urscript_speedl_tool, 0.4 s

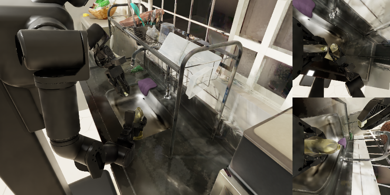R -42 749 812, 23 26 94, 97 1 -25, 57. L -115 592 834, 41 88 -23, -65 10 -76, 25. Camera 768, 0 59 80, 100 0 0

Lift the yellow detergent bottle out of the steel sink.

speedl(in_tool([0.046, -0.013, -0.009, -0.07, -0.04, -0.36]), a=5) # right
rq_move(213) # right
speedl(in_tool([0.000, 0.000, 0.000, 0.00, 0.00, 0.00]), a=5) # left
rq_move(255) # left
